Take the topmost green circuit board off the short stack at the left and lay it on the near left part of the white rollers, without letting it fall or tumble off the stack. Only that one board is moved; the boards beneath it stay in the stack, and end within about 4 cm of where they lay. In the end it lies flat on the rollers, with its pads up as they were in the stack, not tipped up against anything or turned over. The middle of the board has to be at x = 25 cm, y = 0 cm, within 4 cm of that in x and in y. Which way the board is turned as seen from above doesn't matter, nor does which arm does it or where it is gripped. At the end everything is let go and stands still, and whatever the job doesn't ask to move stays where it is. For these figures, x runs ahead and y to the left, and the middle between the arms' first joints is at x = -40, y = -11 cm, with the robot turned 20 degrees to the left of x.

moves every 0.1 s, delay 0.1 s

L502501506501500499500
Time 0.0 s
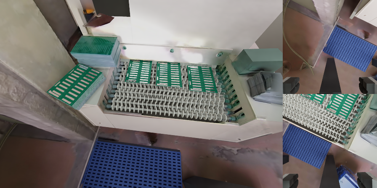C559 R596558283500600500594500534078e634471174 L373560205500600496595501533078e409471100

L504502513502500498500
L509506531504499494500
L515510548506499491500
L521516567508499488500
L523521580508499486500
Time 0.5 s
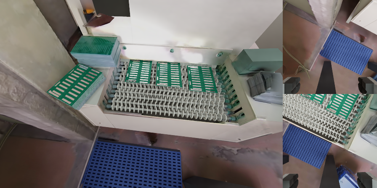C559 R596558283500600500594500534078e634471174 L376560215506600504594493534078e406469106

L524525587508498484500
L523528590508497484500
L522531591508496484500
L521533591508495485500
L521535590507494485500
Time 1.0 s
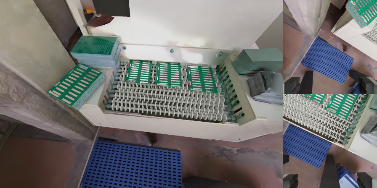C559 R596558283500600500594500534078e634471174 L386566244524595519588470536078e398465131

L521536590507494486500
L521539589507492486500
L522541589507491487500
L523544588506490487500
L524546587506489488500
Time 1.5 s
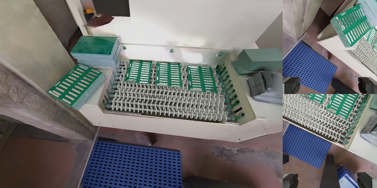C559 R596558283500600500594500534078e634471174 L395577272539587531576451543078e395471159

L523545582505488489500
L521545576504488489500
L518541567503489491500
L516538560503489492500
L512532550503491493500
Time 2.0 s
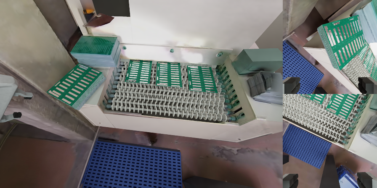C559 R596558283500600500594500534078e634471174 L403590296545580540562440550078e395483181

L511527542502491494500
L508521532502493496500
L505515525501494497500
L503510518501496498500
L502507513500497498500
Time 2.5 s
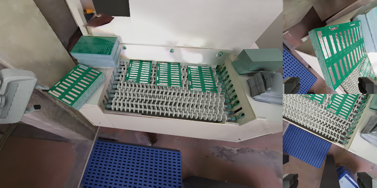C559 R596558283500600500594500534078e634471174 L406596305546577544556437553078e395491189

L502505509500497499500
L502505507
L502505506
L502506506
L502505505
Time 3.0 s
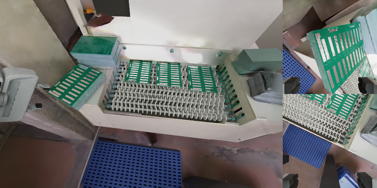C559 R596558283500600500594500534078e634471174 L406596306546577545555436554078e394492191

L502504504
L501502502
hold
hold
hold
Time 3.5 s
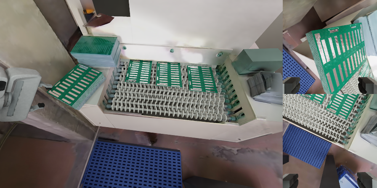C559 R596558283500600500594500534078e634471174 L406598308545577545554436554078e394494192

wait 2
L499507500
L498514501
L497529503
L495541505
L496544507
L496543509
L498535511503502500500
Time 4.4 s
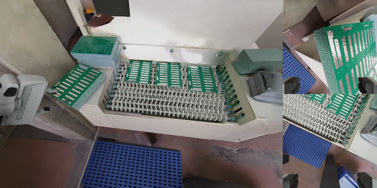C559 R596558283500600500594500534078e634471174 L406610308545578544553437557078e394499196

L499528513503502500500
L501520514503502500500
L503514515503502500500
L502511512502502500500
L502509509
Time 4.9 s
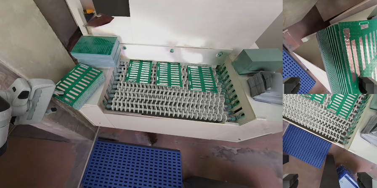C559 R596558283500600500594500534078e634471174 L406615312545577546553436556078e393505200

L498508501
L495507493
L493507488
L490507482
L487507477
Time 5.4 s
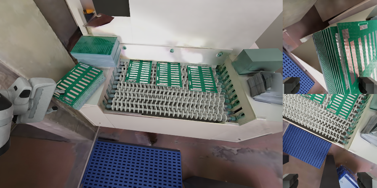C559 R596558283500600500594500534078e634471174 L406615312546576547552435555078e393506200

L486506472500503502500
L485506469500503502500
L486506467499503502500
L488503467500503501500
L489500468500503501500
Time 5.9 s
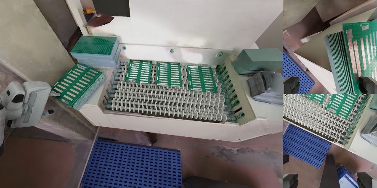C559 R596558283500600500594500534078e634471174 L402615307546575547551434555079e390503198

L492491472502503499500
L494482476504503497500
L499478482510503492494
L504476487515504487494
L508480490520504482492
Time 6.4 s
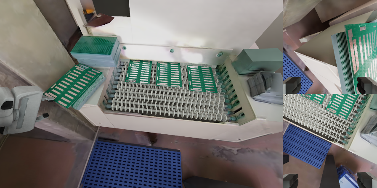C559 R596558283500600500594500534078e634471174 L401612303549569553547428551068e385500195

L510485493523505479500
L511489495526504477490
L511492498527504477495
L512497500527503477489
L513499501527502477500
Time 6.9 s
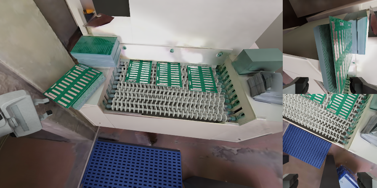C559 R596558283500600500594500534078e634471174 L405608302566536566524407527056e375502194

L512500502525501479491
L510500502523500482500
L507498503518500487500
L504496504515500490500
L502494504511500494500
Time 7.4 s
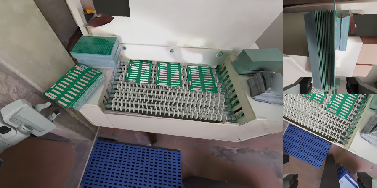C559 R596558283500600500594500534078e634471174 L409610302571507570503400507045e366511196

L501493504508500497500
L500493503507500498500
L500493501506500499500
L500493500506500499500
L500496500504500499500
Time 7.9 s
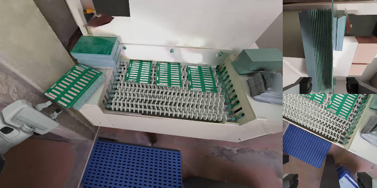C559 R596558283500600500594500534078e634471174 L409609303571502571501400502046e365513196

L499498499
hold
hold
hold
hold
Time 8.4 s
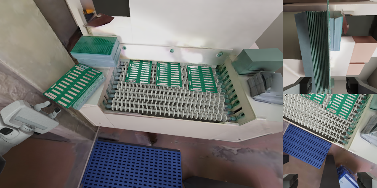C559 R596558283500600500594500534078e634471174 L409608303570500571500400500046e364513196

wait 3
L497497498496500504508
L494495497493500507508
L487490494485500514522
L482484491479500520518
L483481492474501524520
L485479493472501526509
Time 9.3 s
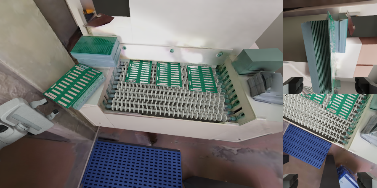C559 R596558283500600500594500534078e634471174 L404608303569518570513402513071e368508194

L491485500472500527507
L496492507472500527500
L498497513473499527500
L498500519474498527500
L498507524479496523500
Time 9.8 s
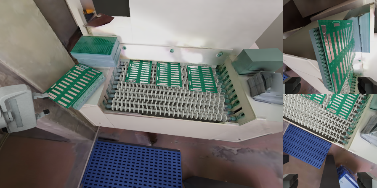C559 R596558283500600500594500534078e634471174 L404606304559561553544420542076e381499193

L499512526484495519500
L498518524491495512500
L497524523495495508500
L495525518498495505500
L493522515499496504500
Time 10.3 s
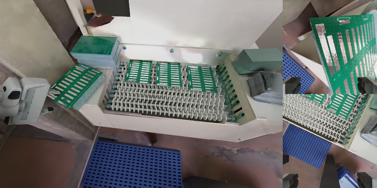C559 R596558283500600500594500534078e634471174 L406612309549575544554434552076e390502198

L492515511500496503500
L491509507501497503500
L489507500500497504500
L487507494500497504500
L484507489500497504500
L482507483500497504500
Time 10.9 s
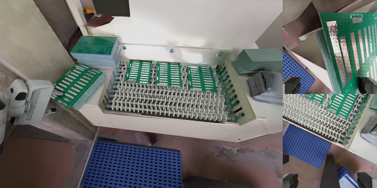C559 R596558283500600500594500534078e634471174 L405615310549575545553434552077e389505199

L480507479500497504500
L480507475499497504500
L481504474500497503500
L483500474500497502500
L486491477502498500500
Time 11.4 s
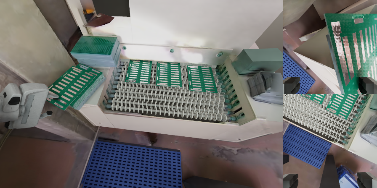C559 R596558283500600500594500534078e634471174 L401615306549574546552432552078e386503198

L489482481504498499500
L495478487509498494495
L500475493514498489495
L505478496519499483493
L507482498522500480500
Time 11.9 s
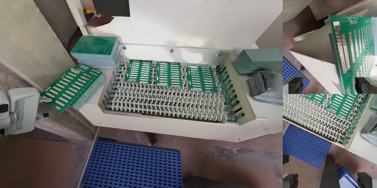C559 R596558283500600500594500534078e634471174 L401612302556562555543422545069e380501195

L506487500524500478490
L507492503524499478495
L508498504524499478489
L510501505524499478500
L509503505521499480492
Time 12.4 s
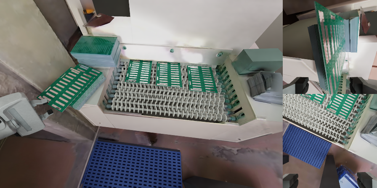C559 R596558283500600500594500534078e634471174 L405608302569525568517403518049e369505193

L508503506518498483500
L504502507513498487500
L503501508510498491500
L501500507506499495500
L500499507503499498500
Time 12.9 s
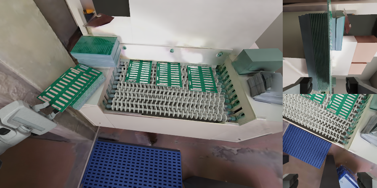C559 R596558283500600500594500534078e634471174 L408609302571501570501400501045e362514195

L499499505
L499499504
L499499503
L500500503
hold
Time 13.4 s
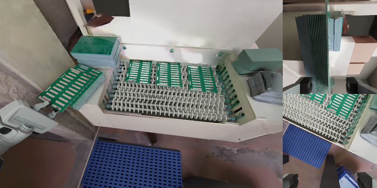C559 R596558283500600500594500534078e634471174 L407608303571500571500400500045e361515195

hold
hold
hold
hold
hold
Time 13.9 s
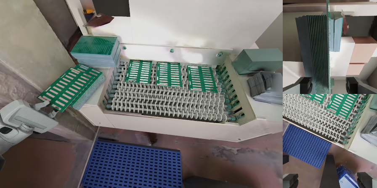C559 R596558283500600500594500534078e634471174 L407609304571500571500400500045e361515195

hold
L500500500500500500460
L500500500500500500460
L500500500500500500469
L500500499500500500491
hold
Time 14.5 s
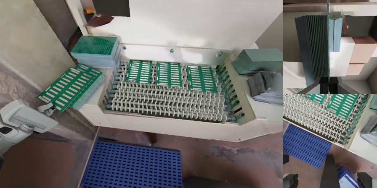C559 R596558283500600500594500534078e634471174 L407609304571499571500400500002e361515195

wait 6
L501497499
L502493498
L507484496
L511475494
L524471488500499501498
L533468482500497501498
L549474473499496502498
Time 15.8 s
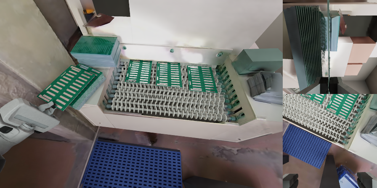C559 R596558283500600500594500534078e634471174 L413604303569497572497400498002e363512195

L561481467498495503498
L571488463497495503498
L576492462497494504498
L578495471498494504498
L577497479498494504498
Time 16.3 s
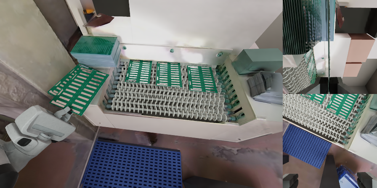C559 R596558283500600500594500534078e634471174 L439600293562497579497400499002e371507195

L576500494499495503498
L576503506499495503498
L576507517499494502498
L577512526500494502498
L571521528499494501498e552537525
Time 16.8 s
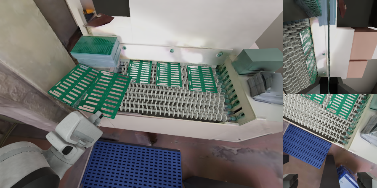C559 R596558283500600500594500534078e634471174 L468601292555499584499400499002e385510201

L564530529499495501498e552543523
L548544526499496501498
L535553523
L521562520
L512567518
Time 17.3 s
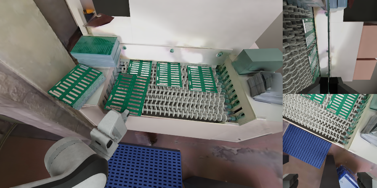C559 R596558283500600500594500534078e634471174 L487615298551501586500400501002e400524207

L508564516
L508558514
L508546513504501499498
L509537512504501499498
L508526511504501498498
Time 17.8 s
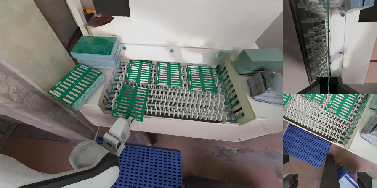C559 R596558283500600500594500534078e634471174 L487638299549504587502400504002e405541210

L507518510504502498498
L507510509504502498498
L505507508503502498498
L505504506502502498498
L504504504501503499498
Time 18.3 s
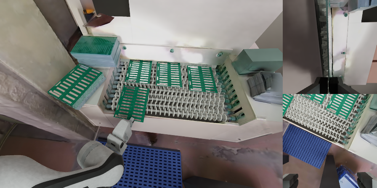C559 R596558283500600500594500534078e634471174 L488643301548502588501400501003e408549210

L503504503501503499498
L503504502501503499498
L503504502501503499498
L503504502
L503503502
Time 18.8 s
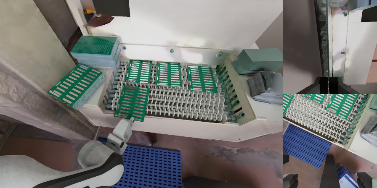C559 R596558283500600500594500534078e634471174 L489643302549501587501400500003e408549210

L503503501
L502503500
L501502499
L501502499
L500502498
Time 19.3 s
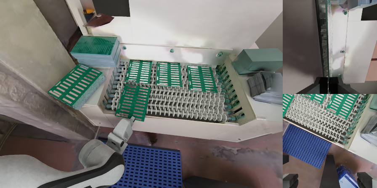C559 R596558283500600500594500534078e634471174 L489643302551500586501400499003e409550210

L500502498
L500501498
L500501498
L500501498
L500501498
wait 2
L500501499499500500534
L500501499499500500534
L500500499499500500528
L499494503501499500507
L499488506
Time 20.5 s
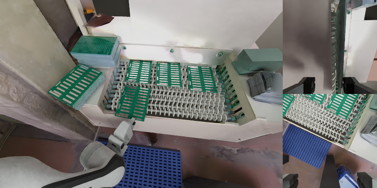C559 R596558283500600500594500534078e634471174 L489647300551502586501400502037e409551210

L499487507
L499488506
L497491499
L494495492
L487499478
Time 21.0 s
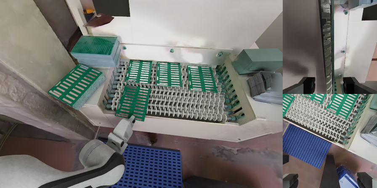C559 R596558283500600500594500534078e634471174 L489643302551500586501400500037e408550210

L480500466
L475500459
L473498457
L477496463
L483494470
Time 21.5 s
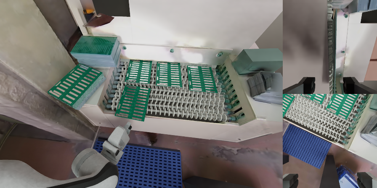C559 R596558283500600500594500534078e634471174 L483645292550501587499400501037e404546211

L489493480
L494494487e497487500
L496495491e499490500
L497496493
L498497493
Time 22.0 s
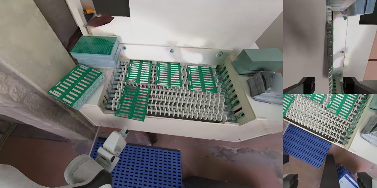C559 R596558283500600500594500534078e634471174 L481644288550501587500400501037e401543211

L498498494
L499499494
L499500496
hold
hold
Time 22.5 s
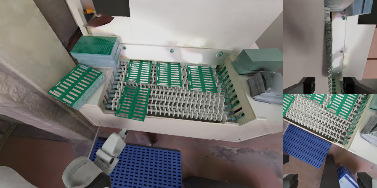C559 R596558283500600500594500534078e634471174 L480643287550500587500400500037e401542211

hold
hold
hold
hold
hold
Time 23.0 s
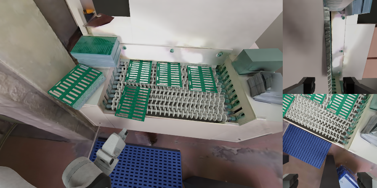C559 R596558283500600500594500534078e634471174 L480643287550500586501400500037e401541211

hold
hold
hold
hold
hold
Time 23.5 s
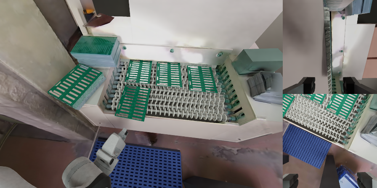C559 R596558283500600500594500534078e634471174 L480643287550500586501400500037e401541211

hold
hold
hold
hold
hold
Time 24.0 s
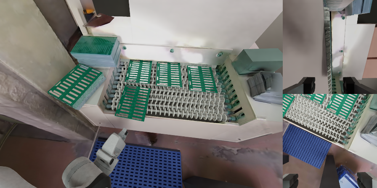C559 R596558283500600500594500534078e634471174 L480643287550500586501400500037e401541211

done
